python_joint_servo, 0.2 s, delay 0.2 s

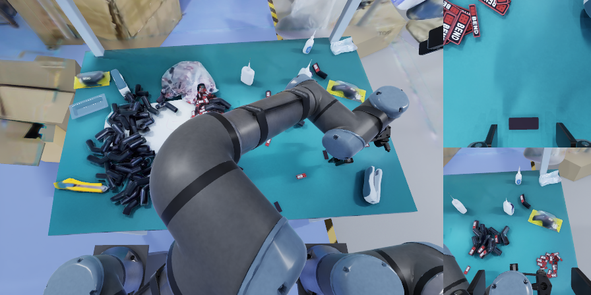R joints -82 -60 -105 -77 86 5, 395 -395 462, 49 1 -87, 3 -100 1, 88. L joints -141 -136 -70 -64 90 34, 370 -376 30, 0 0 -100, -100 -8 0, 62. Camera 82 -2 761, 39 0 -92, -1 -100 0
right.servo_j([-1.428, -1.039, -1.824, -1.350, 1.507, 0.095])
right.gripper.move(0.088)
left.servo_j([-2.467, -2.375, -1.223, -1.113, 1.574, 0.593])
left.gripper.move(0.062)

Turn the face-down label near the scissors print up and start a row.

left.servo_j([-2.461, -2.382, -1.226, -1.105, 1.569, 0.599])
left.gripper.move(0.054)
